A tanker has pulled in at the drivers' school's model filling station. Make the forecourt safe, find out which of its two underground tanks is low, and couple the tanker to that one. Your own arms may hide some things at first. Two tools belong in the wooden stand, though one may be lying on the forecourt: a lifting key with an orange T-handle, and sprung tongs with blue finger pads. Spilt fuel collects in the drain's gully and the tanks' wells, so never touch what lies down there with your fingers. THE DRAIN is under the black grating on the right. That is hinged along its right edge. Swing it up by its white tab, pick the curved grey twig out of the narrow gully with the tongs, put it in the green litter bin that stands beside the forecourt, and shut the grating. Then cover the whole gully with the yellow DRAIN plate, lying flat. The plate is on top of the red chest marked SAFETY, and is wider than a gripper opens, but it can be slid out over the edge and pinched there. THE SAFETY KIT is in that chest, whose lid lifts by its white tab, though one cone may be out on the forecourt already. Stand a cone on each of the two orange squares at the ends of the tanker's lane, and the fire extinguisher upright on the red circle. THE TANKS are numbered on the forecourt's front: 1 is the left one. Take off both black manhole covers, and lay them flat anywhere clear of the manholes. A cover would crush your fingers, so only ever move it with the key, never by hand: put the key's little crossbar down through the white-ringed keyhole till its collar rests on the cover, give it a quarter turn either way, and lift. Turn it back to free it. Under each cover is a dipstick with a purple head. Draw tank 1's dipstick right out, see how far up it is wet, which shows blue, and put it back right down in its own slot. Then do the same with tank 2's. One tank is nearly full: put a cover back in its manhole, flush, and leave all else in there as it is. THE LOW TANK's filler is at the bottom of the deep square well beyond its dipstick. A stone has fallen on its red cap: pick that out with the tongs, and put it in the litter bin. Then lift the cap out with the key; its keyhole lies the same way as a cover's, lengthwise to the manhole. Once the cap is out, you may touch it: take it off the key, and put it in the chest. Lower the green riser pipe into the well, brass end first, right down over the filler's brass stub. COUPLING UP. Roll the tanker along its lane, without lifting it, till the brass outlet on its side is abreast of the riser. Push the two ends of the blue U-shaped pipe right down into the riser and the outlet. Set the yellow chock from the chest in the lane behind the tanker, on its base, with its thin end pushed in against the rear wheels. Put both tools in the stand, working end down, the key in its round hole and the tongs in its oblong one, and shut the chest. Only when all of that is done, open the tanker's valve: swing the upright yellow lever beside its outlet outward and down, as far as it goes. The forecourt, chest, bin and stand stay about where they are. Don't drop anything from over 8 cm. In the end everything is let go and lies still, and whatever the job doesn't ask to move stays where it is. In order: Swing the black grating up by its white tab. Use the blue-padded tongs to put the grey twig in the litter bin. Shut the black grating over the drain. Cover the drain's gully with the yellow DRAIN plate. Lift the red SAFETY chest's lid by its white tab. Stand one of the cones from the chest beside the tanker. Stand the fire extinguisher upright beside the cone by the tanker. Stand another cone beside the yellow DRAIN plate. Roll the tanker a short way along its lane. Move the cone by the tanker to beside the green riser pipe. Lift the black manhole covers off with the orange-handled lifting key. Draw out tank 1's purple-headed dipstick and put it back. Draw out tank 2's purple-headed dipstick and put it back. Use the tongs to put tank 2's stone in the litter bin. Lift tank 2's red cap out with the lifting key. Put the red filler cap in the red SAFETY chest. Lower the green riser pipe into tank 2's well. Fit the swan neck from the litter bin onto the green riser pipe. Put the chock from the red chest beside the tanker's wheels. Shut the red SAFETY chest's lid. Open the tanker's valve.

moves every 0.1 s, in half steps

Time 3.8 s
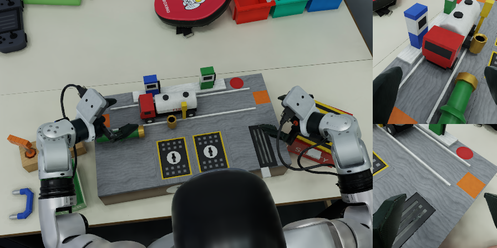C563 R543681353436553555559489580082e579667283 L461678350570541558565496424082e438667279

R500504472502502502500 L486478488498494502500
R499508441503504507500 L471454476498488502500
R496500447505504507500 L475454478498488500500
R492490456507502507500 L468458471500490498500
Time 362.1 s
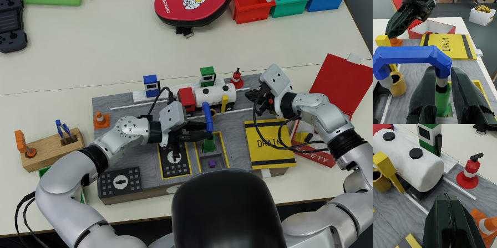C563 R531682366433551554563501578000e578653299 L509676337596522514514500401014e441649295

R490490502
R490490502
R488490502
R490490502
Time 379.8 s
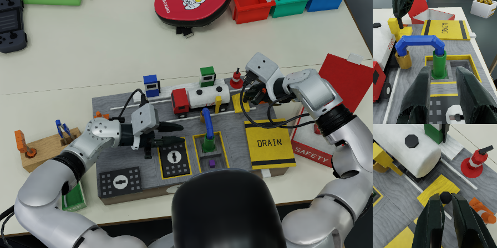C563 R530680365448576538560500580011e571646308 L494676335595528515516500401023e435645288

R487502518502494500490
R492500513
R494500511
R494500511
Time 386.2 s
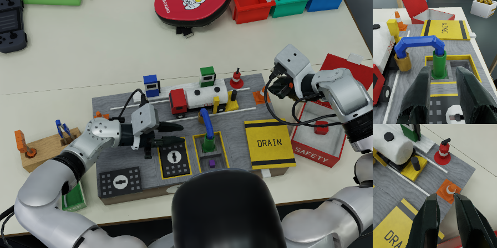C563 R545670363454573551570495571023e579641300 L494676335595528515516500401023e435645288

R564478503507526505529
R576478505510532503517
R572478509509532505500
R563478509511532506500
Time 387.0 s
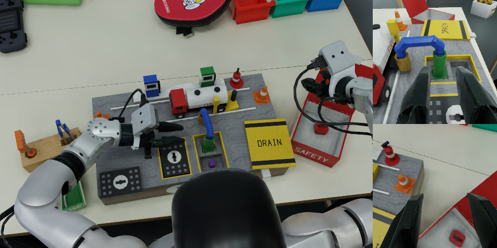C563 R566664366475564573592492539045e584640292 L494676335595528515516500401024e435645288

R551486510512534504500
R546490507510534503500
R541492508509532505500
R538494506509532505500
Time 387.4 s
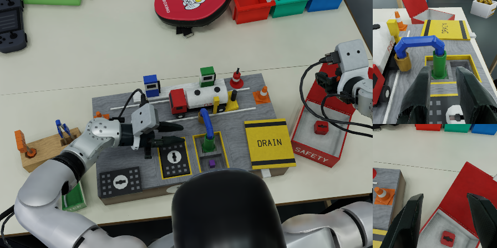C563 R574662368489558581598492519045e584643291 L494676335595528515516500401024e435645288

R538498506509532505500
R538500506507534505500
R535498507509534505500
R536500505508534503500
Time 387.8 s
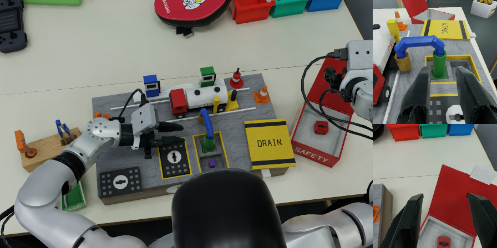C563 R580661370504553585600494499045e584647291 L494676335595528515516500401024e435645288

R537498508510534503500
R537502508508532503500
R537500510510532503500
R525500506506522503500
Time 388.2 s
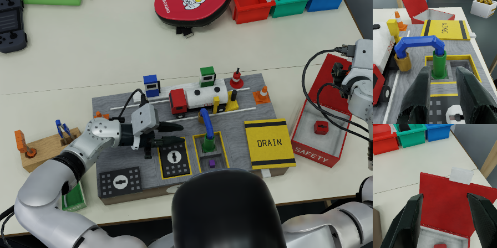C563 R586661371519549585598496480045e582650292 L494676335595528515516500401024e435645288

R521504507506520503500
R521504507506520503500
R521506507506520503500
R518504503502514498500
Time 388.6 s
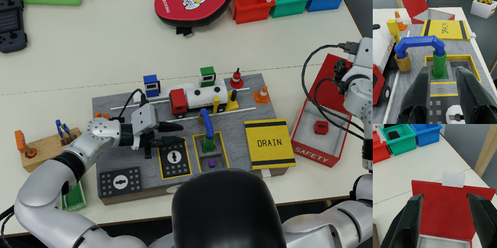C563 R588661373527546585595500470045e581653294 L494676335595528515516500401024e435645288

R516504504502514498500
R517506509502516498500
R519510511504518499500
R523510507503520496500
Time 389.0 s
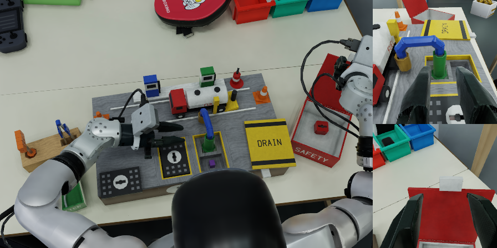C563 R590661375532545583593503463045e579654296 L494676335595528515516500401024e435645288

R518506503501514494500
R512504500499506494500
R508504499499502494500
R508504499499502494500
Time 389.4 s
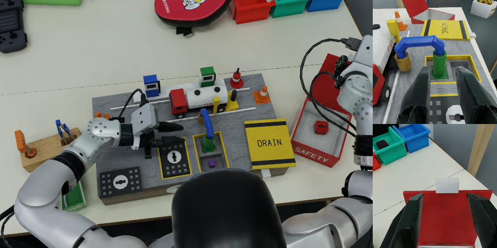C563 R591662375536544583591503459045e579654297 L494676335595528515516500401024e435645288

R508504497499504494500
R507504497499502494500
R504504499
R502504498
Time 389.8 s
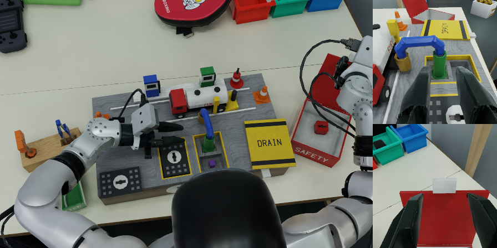C563 R592662375537543582591501458045e579655296 L494676335595528515516500401024e435645288

hold
hold
hold
hold
R503502507 L488504512498486502500
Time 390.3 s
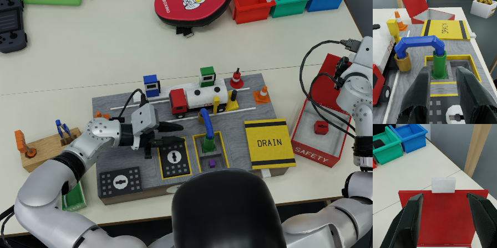C563 R592662375538543582591500458045e579655296 L494676335595528516516500401024e434645288

R506506513 L476506525495474505500
R510510518 L471510530493468507500
R509510520 L473510530493466507500
R509512522 L476510529493466507495
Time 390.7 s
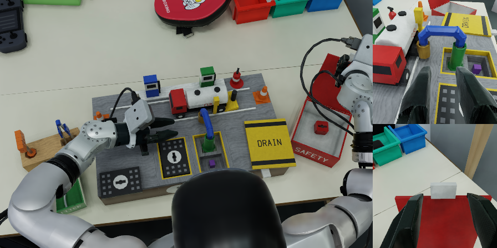C563 R593663377538543582591500458045e578654298 L490677340590532530532499405024e433644286

R509512520 L476510529493464507495
R507512519 L476510527491464507495
R507512519 L478512527491466507495
R506508517 L478512527493466507495
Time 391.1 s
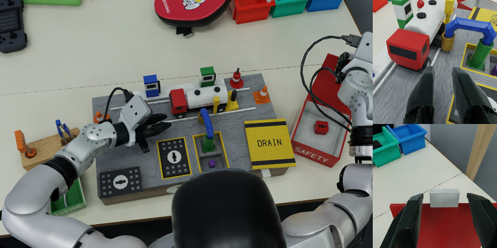C563 R595665381538543582591500458045e576653300 L485679346578538549553498415016e432642284

R504508513 L480514527493466507495
R501504506 L480512527493464507495
R497500504 L479514529491464507495
R495498503 L487510518493476505495
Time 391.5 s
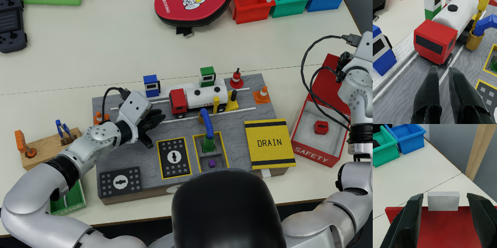C563 R596666382538543582591500458045e576653301 L481680351565544562570498428007e432641285

R497498504 L491512517493480505495
R497498504 L496510516495480505495
L495510518495480503500
L496508512496486501500
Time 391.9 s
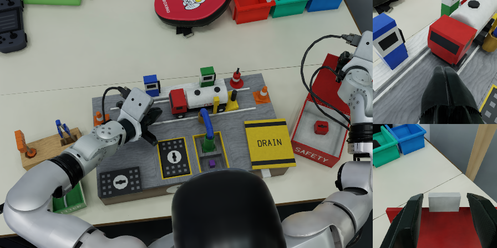C563 R595666382538543582591500458045e576653301 L480682354556547568578499437000e433641286

L501506510496488501500
L502506512497486504500
L506508515497484504508
L508508515497482504500
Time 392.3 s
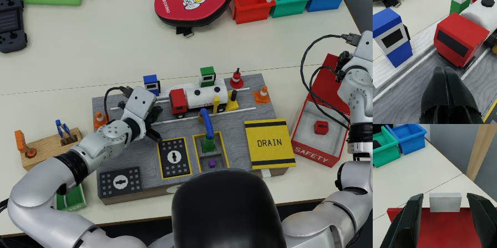C563 R595666382538543582591500458045e576653301 L480683357549549572583499444000e434641288

R500500500500500500495 L504502511498488502500
R500500500500500500495 L503498505
R500500500500500500495
R500500500500500500495
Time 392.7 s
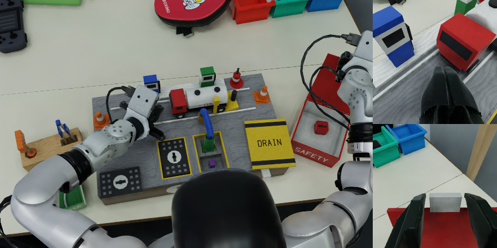C563 R595666382538543582591500458039e576653301 L480684357546550573585499447000e435641289

R500500500500500500495
R500500500500500500495
R500500500500500500495
R500500500500500500495
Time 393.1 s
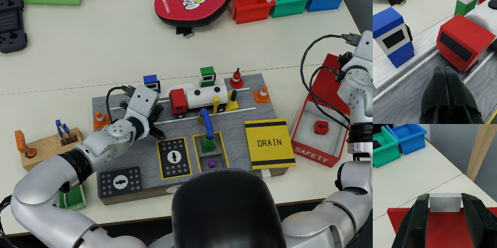C563 R595666382538543582591500458032e576653301 L480684358546550573585499447000e435641289

R500500500500500500495
R500500500500500500495
R500500498500500500495
R500500498500500500495
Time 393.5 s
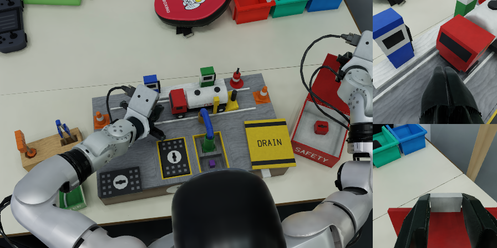C563 R595666382537543582591500458030e576653301 L480683358546550573585499447000e435641289

R500500500500500500495
R500500500500500500508
hold
hold
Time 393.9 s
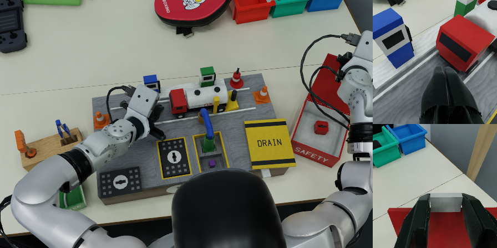C563 R595666382537543582591500458030e576653300 L480683358546550573585499447000e435641289

hold
R488492474
R476484446
R462482428
R459488421
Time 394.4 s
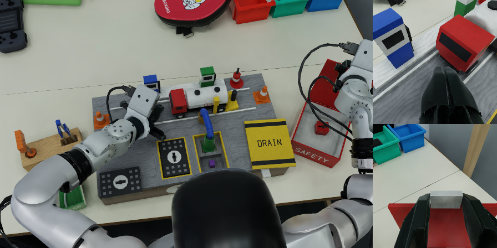C563 R592664375539542582591499458030e578656296 L480683358546550573585499447000e435641289

R457494423
R457500423
R471502451
R471506451497498504500
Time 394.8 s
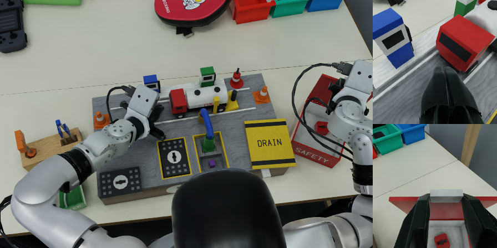C563 R586665362539543582591499458030e581662286 L480683358546550573585499447000e435641289

R470516445
R462528432493496507500
R464538432489498508500
R474528456491498507500e491524476
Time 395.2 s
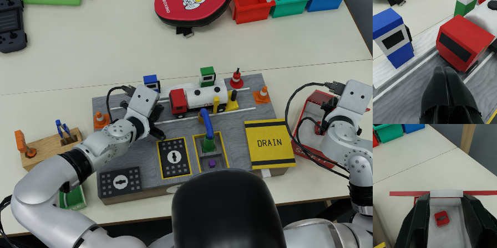C563 R582668353538545580591499458030e581665280 L480683358546550573585499447000e435641289

R476536458489498506500e490524474
R475548452485496508500
R478542460487496508500
R479548465485496508500
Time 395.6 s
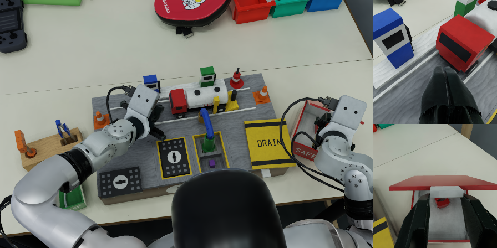C563 R578674345537551578591500458030e579669275 L480683358546550573585499447000e435641289

R478560460482498510500
R481554467485498508500
R480562469482498510500
R484568469481498507500e495506467
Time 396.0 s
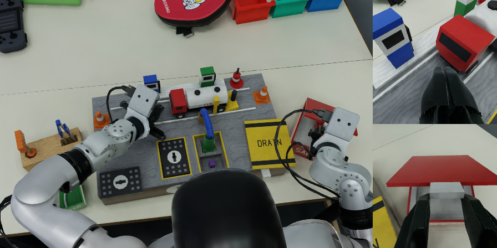C563 R576681340535557574590500457030e577672272 L480683358546550573585499447000e435641289

R488560474483498506500e498504471
R492552483483498506500
R494550487483500508500
R494558485478500509500
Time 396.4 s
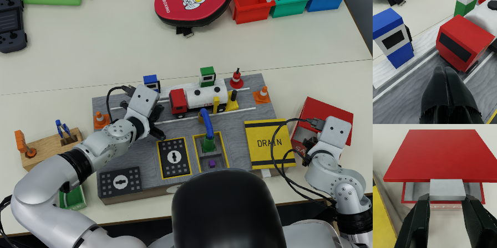C563 R574690337532566569591500458030e577673268 L480683358546550573585499447000e435641289

R496550483481500507500
R498542486485500506500
R499536490487500506500
R499534490487502506500
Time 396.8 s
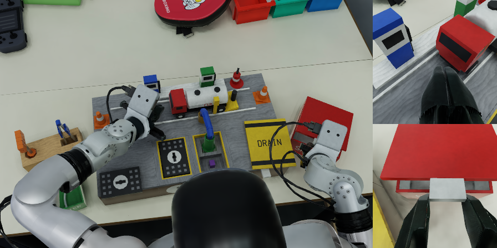C563 R573695336529571565591500459030e576673268 L480683358546550573585499447000e435641289

R501532492487502504500
R501528492489502504500
R499528492489500504500
R499526492489500504500
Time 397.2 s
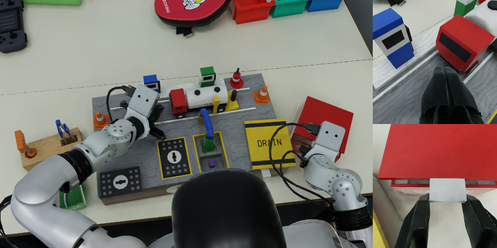C563 R573699335528575561591500459030e576673269 L480683358546550573585499447000e435641289

R499520492492500503500
R499514494
R499510494498500502514
R499510494498500502509
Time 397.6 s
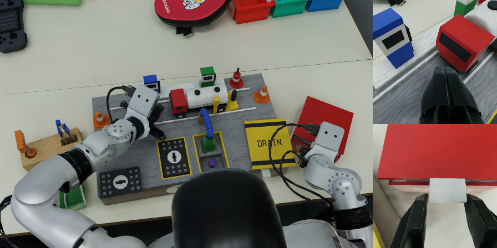C563 R573700335527575560591500459038e576673269 L480683358546550573585499447000e435641289

R501508494
R501508492
R501506494
R501504496
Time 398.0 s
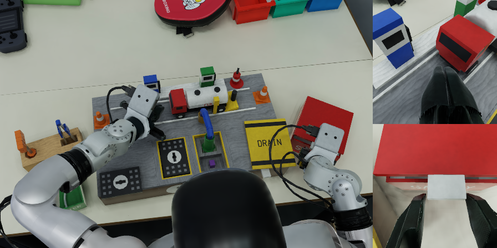C563 R573701335527576559591500459039e576674268 L480683358546550573585499447000e435641289

hold
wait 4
R500480500508502497500
R500458500517502492500
R502448502522504489500
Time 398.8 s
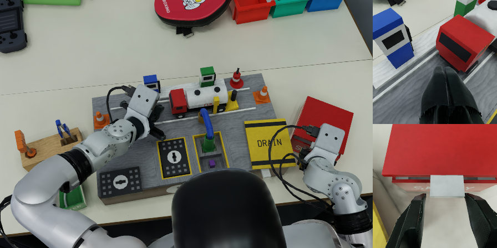C563 R573697335528572563591501459039e576674267 L480683358546550573585499447000e435641289

R503448505520504489500
R503466507513502494500
R505480507509502495500
R510490514
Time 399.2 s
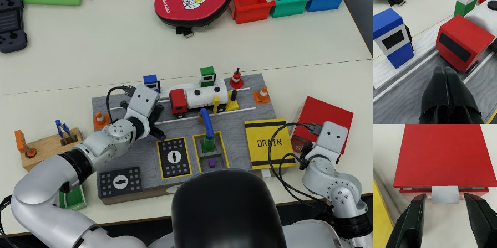C563 R573692335532566568590500457039e576674267 L480683358546550573585499447000e435641289

R513494522
R515498524
R513504524
R510508516
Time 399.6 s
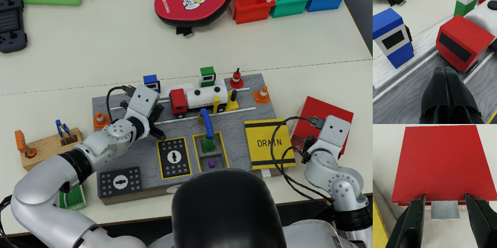C563 R575692339533565568590500456039e576673269 L480683358546550573585499447000e435641289

R507510509
R505512505
R502518502
R500522500
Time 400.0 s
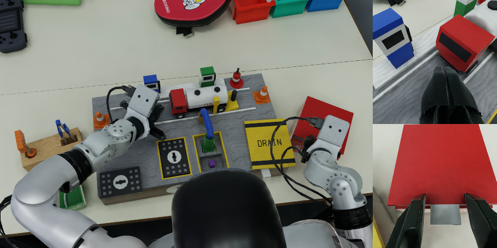C563 R576694340533565568590500457039e576674270 L480683358546550573585499447000e435641289

R502522500
R502516500
R502516500
R500516500
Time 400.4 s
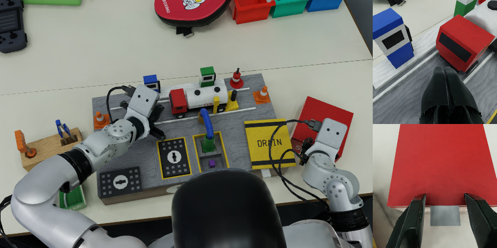C563 R576697340533565568590500457039e575675268 L480683358546550573585499447000e435641289

R500518500
R500512500
R500508498
R501508496
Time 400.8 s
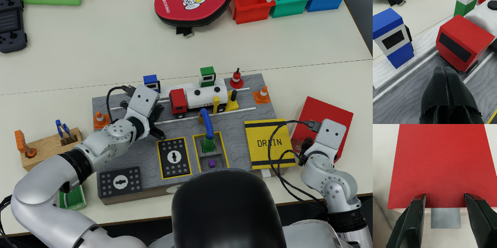C563 R576698341534564569590500456039e574675268 L480683358546550573585499447000e435641289

R499508496
R499508496
R499508496
R499508496
R499508496
R501508496
R501508496
R501506496
R499506496
R499506496
R499492494 L507504507
R498476490 L512508512
R490458484 L514508516
R486442486 L510508516
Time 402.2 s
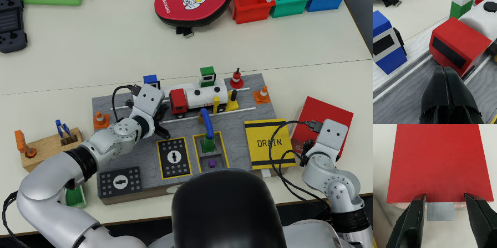C563 R576696338534566567590498456039e575675268 L483684359547550573584499446000e436642291

R470434510510486503500 L504504511
R455434534516474504500 L501502506
R458444538516472504500
R452452537516470502500 L504500503
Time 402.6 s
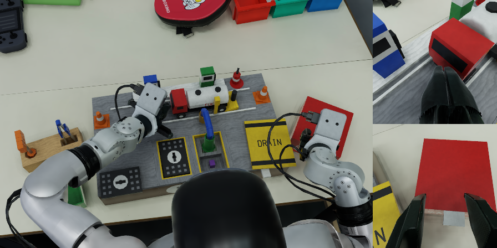C563 R571687341528562573594500465039e577672272 L485685360547550573584499446000e437643292

R442452540518466503500 L504500503
R451462533516474502500
R453466529514472498500 L504498503
R449462533519468497500 L506498503
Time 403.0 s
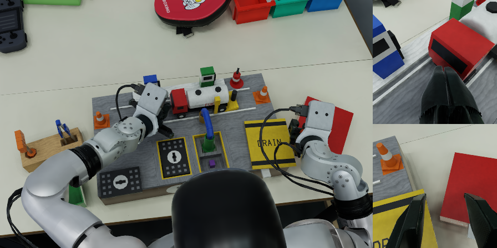C563 R563682347513558581598504482039e578671276 L485685360546550573585500447000e438643292

R442456540523462493500 L506498503
R442458538524460491500
R446462535522460489484
R451464531520460489484
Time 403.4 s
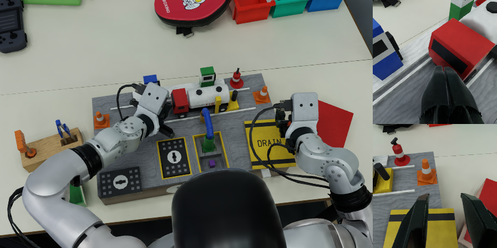C563 R551676353491547588600501510028e578669281 L485685360546550573585500447000e438643293

R453466527518460487491
R455468528518460487500
R458470524516460486500
R460470524514462486500
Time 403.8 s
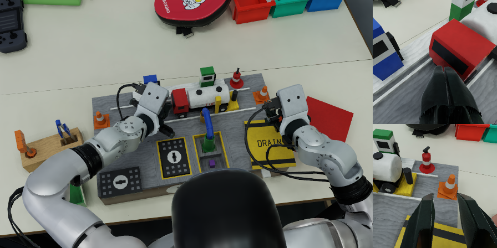C563 R542674356472543586593492535024e579666284 L485685360546550573585500447000e438643293

R462470523512460486500
R463472521512460486500
R467474517509460483500
R467476515506460485500
